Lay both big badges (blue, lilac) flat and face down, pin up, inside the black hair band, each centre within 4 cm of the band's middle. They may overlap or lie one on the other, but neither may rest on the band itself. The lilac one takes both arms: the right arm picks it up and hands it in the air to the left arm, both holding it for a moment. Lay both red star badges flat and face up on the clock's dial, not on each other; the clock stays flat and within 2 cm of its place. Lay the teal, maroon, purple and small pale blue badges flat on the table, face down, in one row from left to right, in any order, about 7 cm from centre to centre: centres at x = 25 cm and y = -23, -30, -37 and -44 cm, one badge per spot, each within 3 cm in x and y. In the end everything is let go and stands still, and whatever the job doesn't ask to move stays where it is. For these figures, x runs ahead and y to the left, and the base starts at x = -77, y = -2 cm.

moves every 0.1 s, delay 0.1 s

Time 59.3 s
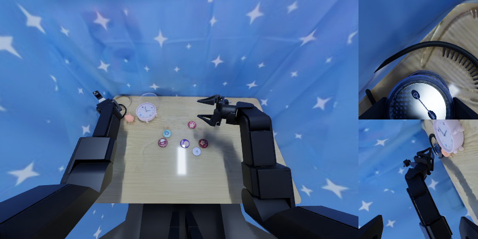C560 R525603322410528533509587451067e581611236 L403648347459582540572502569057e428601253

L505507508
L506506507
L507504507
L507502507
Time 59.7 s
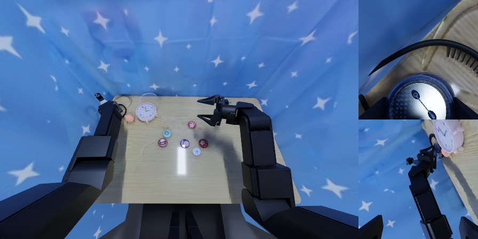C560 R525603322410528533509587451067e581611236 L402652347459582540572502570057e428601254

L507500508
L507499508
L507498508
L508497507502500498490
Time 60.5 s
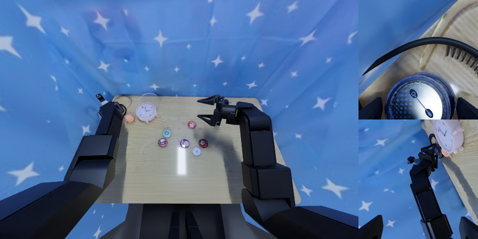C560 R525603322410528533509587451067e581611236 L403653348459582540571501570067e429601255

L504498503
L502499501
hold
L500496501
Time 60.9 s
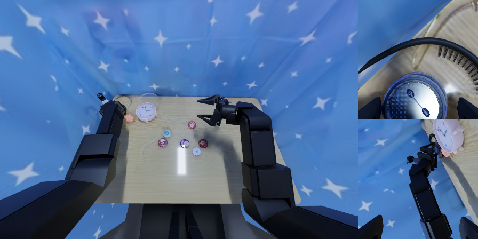C560 R525603322410528533509587451067e581611236 L404653349460582541571500570068e430601256

L500493500
L500485501
L499477501
L505470499502505502500
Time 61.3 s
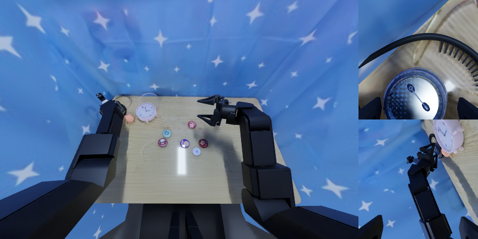C560 R525603322410528533509587451067e581611236 L405651348462584539570499571068e430601255

L508469494502507503500
L515476485502511503500
L524485479501513502500
L518490482500510503500
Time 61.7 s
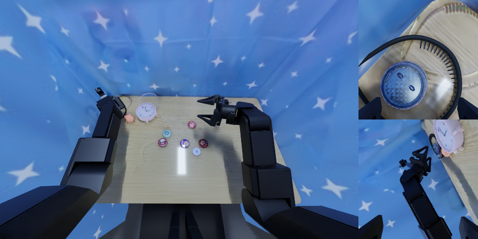C560 R525603322410528533509587451067e581611236 L411642347466583544577498563068e428602251

L519491484501511503500
L523490483501513502500
L527493477500514502500
L529496475500515502500
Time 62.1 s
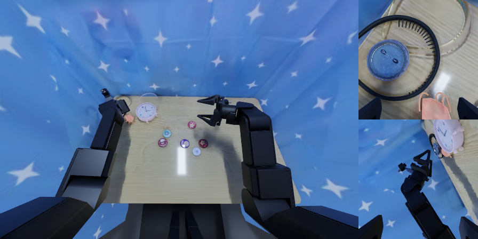C560 R525603322410528533509587451067e581611236 L421639342473583549586498550068e426604243

L530494477501515502500e498503472
L528493478501514502500e498503475
L529496478501513501500
L533497477500515501500
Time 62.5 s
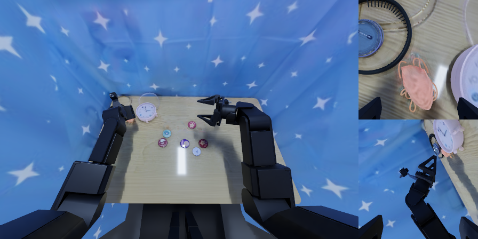C560 R525603322410528533509587451067e581611236 L432638335482582554594499533068e425605234

L532498477500514501500
L530498477500514501500
L530498476500515501500
L529499476500515501500
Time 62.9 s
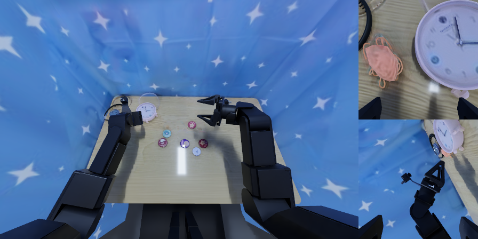C560 R525603322410528533509587451067e581611236 L446637329493582557599499514068e425605228

L530499476500514501500
L532499476500515501500
L531499477500515501500
L529500476500514501500
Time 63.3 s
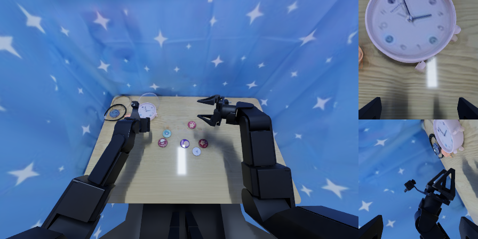C560 R525603322410528533509587451067e581611236 L458637322504582557600499494068e424605224

L530500475500514501500e499499486
L530500475500514500500
L530501476500514500500
L533500476500515500500
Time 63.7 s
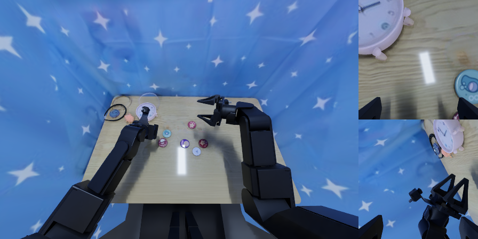C560 R525603322410528533509587451067e581611236 L470638315514582556597500476068e423605222

L531500476500514501500
L530501475500514501500
L530501475500515501500
L529501475500514501500
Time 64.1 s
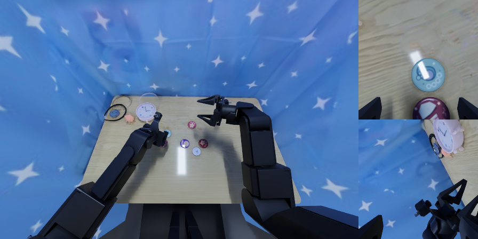C560 R525603322410528533509587451067e581611236 L484638308525582552590499457068e424605221

L528500476500514501500
L530500475500515501500
L529500477500514501500
L530498479501514501500e507502500
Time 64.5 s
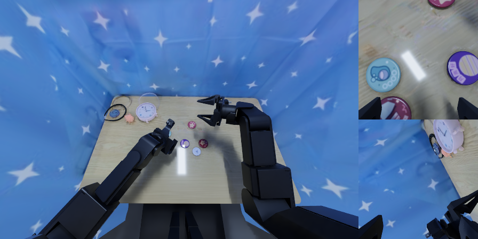C560 R525603322410528533509587451067e581611236 L496639300535582545580499440068e424605222

L532497480501514500500e509503502
L534496481501513499500
L533498482501514500500
L532499484501514501500
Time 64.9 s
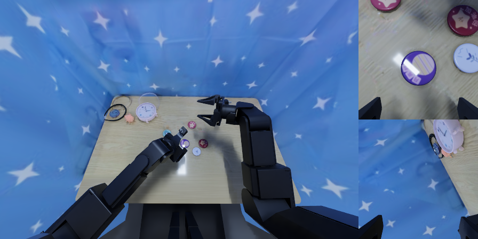C560 R525603322410528533509587451067e581611236 L508639292543582538567499426068e427607224

L527500487501511500500
L525504489501509500500
L521507492501508501500
L518506495500506501500
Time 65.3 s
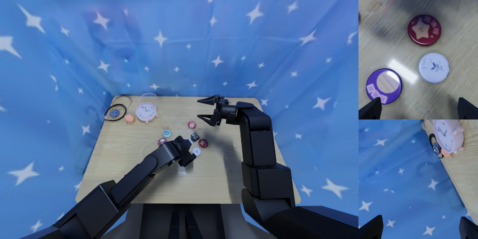C560 R525603322410528533509587451067e581611236 L520640287549582531554499416068e431608228

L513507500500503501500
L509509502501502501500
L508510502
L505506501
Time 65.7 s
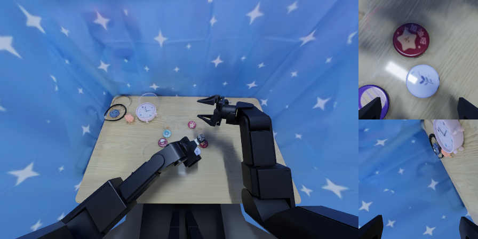C560 R525603322410528533509587451067e581611236 L524643288550582529552499415068e434609230

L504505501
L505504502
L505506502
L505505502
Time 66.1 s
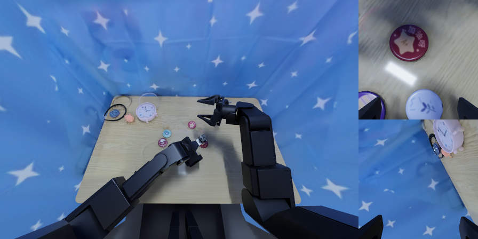C560 R525603322410528533509587451067e581611236 L526645288550582529552499414068e436609231

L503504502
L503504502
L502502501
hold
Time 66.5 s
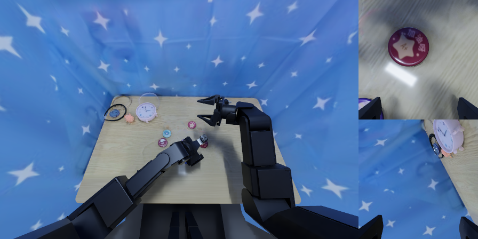C560 R525603322410528533509587451067e581611236 L527646289550582529552499414068e437610232

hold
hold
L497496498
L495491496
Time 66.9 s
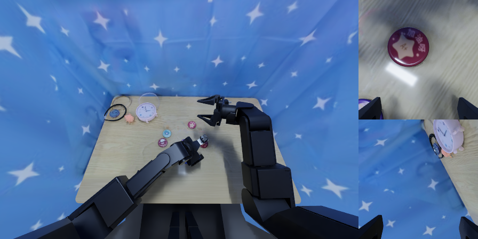C560 R525603322410528533509587451067e581611236 L527647289549582529552500414068e437610232

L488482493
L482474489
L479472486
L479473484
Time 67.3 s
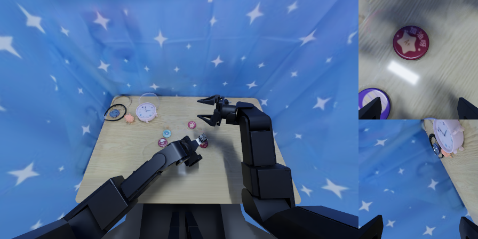C560 R525603322410528533509587451067e581611236 L524640287549582530551501414068e434609231

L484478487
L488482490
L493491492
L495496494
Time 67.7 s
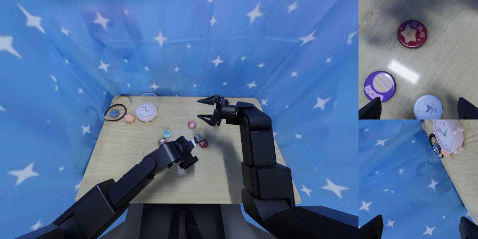C560 R525603322410528533509587451067e581611236 L519633285549582530551501414068e430607229

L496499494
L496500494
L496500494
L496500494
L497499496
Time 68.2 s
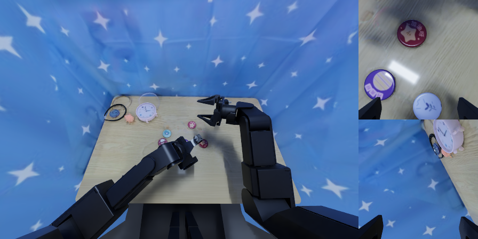C560 R525603322410528533509587451067e581611236 L518633284549582530551501414068e429607228

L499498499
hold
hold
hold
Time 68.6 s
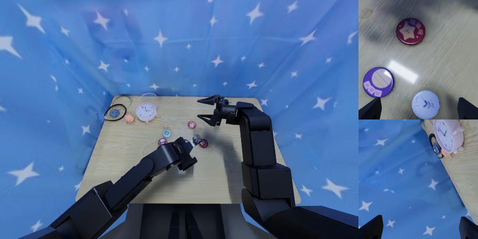C560 R525603322410528533509587451067e581611236 L518633283549582530551500414068e428607227

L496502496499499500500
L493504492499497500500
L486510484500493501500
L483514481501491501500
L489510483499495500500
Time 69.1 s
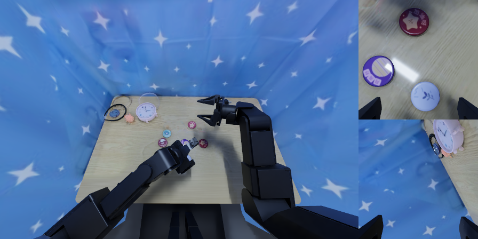C560 R525603322410528533509587451067e581611236 L514635280547582533557500418068e427606221

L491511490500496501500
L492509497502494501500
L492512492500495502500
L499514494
